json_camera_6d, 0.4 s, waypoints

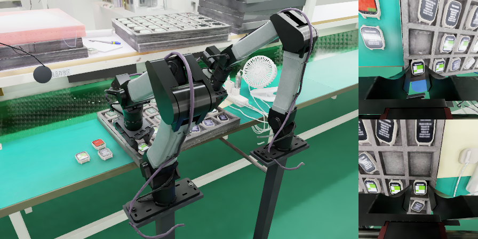R 128 -54 1163, -30 58 75, 80 -27 53, 49. L -128 81 927, -12 51 85, 75 -51 41, 38. Camera 584, 0 -86 -50
{"right": {"position": [0.128, -0.054, 1.163], "rotation": [-0.511, -0.767, 0.387, 0.804, -0.268, 0.531], "gripper": 0.049}, "left": {"position": [-0.128, 0.081, 0.927], "rotation": [-0.646, -0.693, 0.320, 0.754, -0.514, 0.409], "gripper": 0.038}}

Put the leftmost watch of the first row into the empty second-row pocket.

{"right": {"position": [0.130, -0.063, 1.157], "rotation": [-0.502, -0.779, 0.376, 0.809, -0.269, 0.523], "gripper": 0.046}, "left": {"position": [-0.122, 0.087, 0.931], "rotation": [-0.589, -0.725, 0.356, 0.785, -0.408, 0.467], "gripper": 0.053}}
